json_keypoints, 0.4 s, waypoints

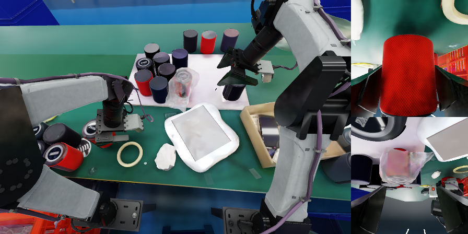R 455 -129 164, 2 37 -93, -100 8 1, 87. L 244 309 65, -13 39 -91, -95 -30 1, 80. Camera 45 -6 546, 50 8 -86, 7 -100 -5
{"right": {"points": [452.3, -173.7, 275.5, 507.8, -133.7, 163.4, 401.5, -124.7, 164.7]}, "left": {"points": [259.8, 262.0, 174.4, 196.2, 294.0, 65.5, 291.9, 324.2, 64.7]}}

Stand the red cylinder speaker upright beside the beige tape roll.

{"right": {"points": [452.4, -173.7, 275.5, 508.0, -133.8, 163.3, 401.4, -124.7, 164.8]}, "left": {"points": [261.5, 260.9, 164.5, 219.6, 302.0, 55.7, 276.3, 320.2, 57.1]}}
